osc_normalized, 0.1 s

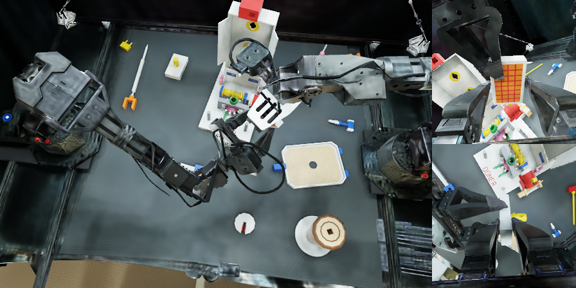R 16 -68 222, 25 16 -96, 76 -64 9, 18. L 13 -65 193, 76 -65 9, -52 -68 -51, 50. Camera -305 21 802, 38 2 -93, 9 -100 1

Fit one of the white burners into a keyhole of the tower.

[0.000, 0.000, 0.000, 0.000, 0.000, 0.000, 0.14, 0.000, 0.000, 0.000, 0.000, 0.000, 0.000, 0.76]
